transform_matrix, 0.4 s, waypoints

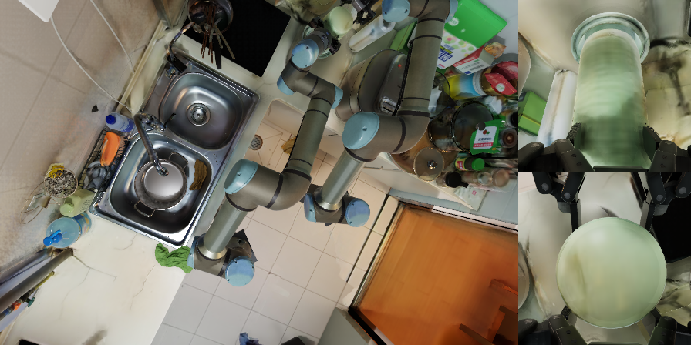R 728 -496 430, -6 16 -98, 94 34 0, 71. L 698 -416 430, 26 -72 -64, 94 34 0, 68. Camera 478 213 1555, -14 -15 -98, -39 -90 19
right matrix: -0.340 0.939 -0.059 0.728 0.924 0.345 0.164 -0.496 0.174 0.001 -0.985 0.430; gripper: 0.071
left matrix: -0.223 0.939 0.261 0.698 0.605 0.343 -0.718 -0.416 -0.764 -0.002 -0.645 0.430; gripper: 0.068

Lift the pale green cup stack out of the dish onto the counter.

right matrix: -0.339 0.938 -0.065 0.724 0.923 0.346 0.169 -0.493 0.181 -0.003 -0.984 0.429; gripper: 0.068
left matrix: -0.221 0.939 0.264 0.697 0.601 0.344 -0.721 -0.414 -0.768 0.000 -0.641 0.433
